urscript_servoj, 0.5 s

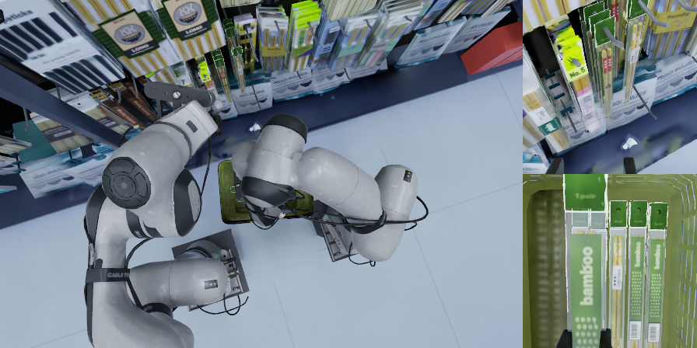R joints 48 58 6 -141 14 199 -41, 214 2 222, -1 1 -100, 98 -21 -1, 21. L joints -13 -56 -12 -157 -19 136 14, 369 88 864, 52 -28 -81, -47 -88 0, 42. Camera 98 29 1514, 13 -5 -99, -31 -95 1
servoj([0.8424, 1.0068, 0.1055, -2.4576, 0.2468, 3.4696, -0.7071]) # right
rq_move(195) # right
servoj([-0.2262, -0.9766, -0.2069, -2.7337, -0.3277, 2.3779, 0.2462]) # left
rq_move(134) # left

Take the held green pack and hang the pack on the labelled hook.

servoj([0.3992, 0.8464, 0.3350, -2.6065, 0.0118, 3.4165, -0.7725]) # right
rq_move(254) # right
rq_move(136) # left
